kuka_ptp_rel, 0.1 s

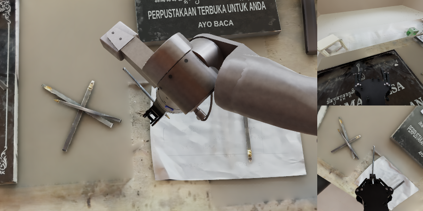R joints 96 59 -120 -119 117 55 -34, 316 -196 64, 6 9 -99, 64 -77 -3, 4. L joints 7 20 -20 -117 3 54 -41, 475 342 138, 80 -20 -57, -26 -96 -2, 70. Camera 150 -172 757, 24 -3 -97, -6 -100 1

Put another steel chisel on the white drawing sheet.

R: PTP_REL {A1 -1.49, A2 1.60, A3 -0.51, A4 0.26, A5 1.65, A6 -5.16, A7 -1.37}
R: GRIP(0.0)
